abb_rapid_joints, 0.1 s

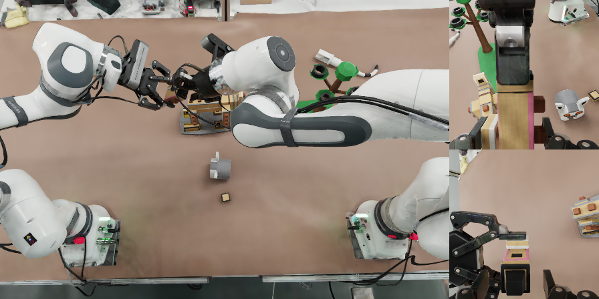R joints 73 5 -10 -116 17 165 60, 324 136 375, 23 65 -72, -7 -73 -68, 60. L joints -49 -25 16 -147 -57 136 112, 343 174 327, -8 -73 -68, -97 21 -12, 59. Camera -94 18 1032, 35 1 -94, -1 -100 -1
T_ROB_R: MoveAbsJ [72.6,5.2,-9.6,-115.8,16.5,164.5,59.7], vmax, fine, tool0;
T_ROB_R: g_MoveTo 59.9;
T_ROB_L: MoveAbsJ [-48.9,-25.1,15.8,-147.1,-57.5,136.2,111.9], vmax, fine, tool0;
T_ROB_L: g_MoveTo 58.6;

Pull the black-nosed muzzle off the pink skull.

T_ROB_R: MoveAbsJ [72.6,5.2,-9.4,-116.1,16.7,165.3,59.7], vmax, fine, tool0;
T_ROB_R: g_MoveTo 59.7;
T_ROB_L: g_MoveTo 18.3;
